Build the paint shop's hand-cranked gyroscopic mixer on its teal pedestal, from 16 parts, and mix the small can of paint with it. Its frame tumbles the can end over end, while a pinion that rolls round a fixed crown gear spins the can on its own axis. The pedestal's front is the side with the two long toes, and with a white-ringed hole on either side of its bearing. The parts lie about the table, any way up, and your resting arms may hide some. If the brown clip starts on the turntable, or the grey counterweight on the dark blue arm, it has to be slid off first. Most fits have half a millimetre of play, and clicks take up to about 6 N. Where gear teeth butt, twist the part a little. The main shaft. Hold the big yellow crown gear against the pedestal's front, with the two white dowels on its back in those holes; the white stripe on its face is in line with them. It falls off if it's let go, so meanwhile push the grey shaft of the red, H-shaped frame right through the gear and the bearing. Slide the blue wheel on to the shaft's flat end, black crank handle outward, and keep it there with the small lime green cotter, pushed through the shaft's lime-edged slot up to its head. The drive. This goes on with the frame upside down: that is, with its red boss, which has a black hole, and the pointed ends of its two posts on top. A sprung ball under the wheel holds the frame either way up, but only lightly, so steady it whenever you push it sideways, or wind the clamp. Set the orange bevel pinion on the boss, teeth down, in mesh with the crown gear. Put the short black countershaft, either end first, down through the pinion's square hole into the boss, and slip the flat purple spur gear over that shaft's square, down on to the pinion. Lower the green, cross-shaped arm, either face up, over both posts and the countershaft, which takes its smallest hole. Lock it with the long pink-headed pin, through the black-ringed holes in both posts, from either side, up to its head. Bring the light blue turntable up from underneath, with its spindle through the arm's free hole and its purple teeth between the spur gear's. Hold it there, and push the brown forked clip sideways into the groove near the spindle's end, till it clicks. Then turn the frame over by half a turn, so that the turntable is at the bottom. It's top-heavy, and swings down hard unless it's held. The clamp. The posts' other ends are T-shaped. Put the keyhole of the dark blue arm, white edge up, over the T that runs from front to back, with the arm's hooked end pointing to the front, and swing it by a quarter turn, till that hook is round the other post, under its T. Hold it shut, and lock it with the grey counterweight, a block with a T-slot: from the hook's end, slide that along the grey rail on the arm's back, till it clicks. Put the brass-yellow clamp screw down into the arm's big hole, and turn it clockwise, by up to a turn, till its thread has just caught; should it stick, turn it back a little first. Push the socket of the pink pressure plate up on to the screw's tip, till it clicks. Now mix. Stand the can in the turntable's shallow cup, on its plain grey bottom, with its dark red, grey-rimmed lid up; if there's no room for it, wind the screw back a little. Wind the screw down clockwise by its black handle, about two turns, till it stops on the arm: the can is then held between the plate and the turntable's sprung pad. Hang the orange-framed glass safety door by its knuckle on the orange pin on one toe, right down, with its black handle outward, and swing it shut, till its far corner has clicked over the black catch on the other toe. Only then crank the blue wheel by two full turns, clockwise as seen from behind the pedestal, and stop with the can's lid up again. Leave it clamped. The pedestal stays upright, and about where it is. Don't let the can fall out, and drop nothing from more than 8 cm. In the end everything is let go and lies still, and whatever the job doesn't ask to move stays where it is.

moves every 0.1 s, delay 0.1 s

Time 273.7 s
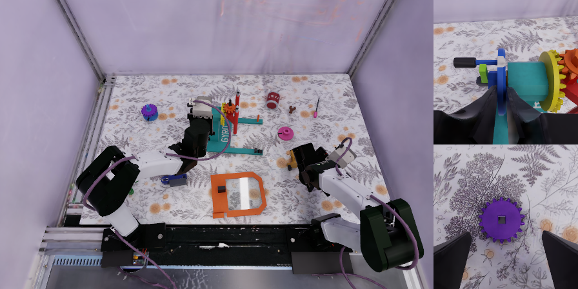C560 R597730351568561540553497415084 L488698399509514599600501491009

R502511514503499503500
R500509515504498504500
R498508513504498504500
R499510511503498504500
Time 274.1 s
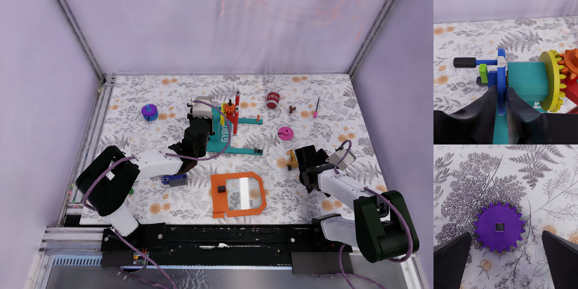C560 R599734353569560540552498415084 L488698399509514599600501491009

R499510510502498504500
R499508510502498504500
R499508509502498504500
R499508509502498503500
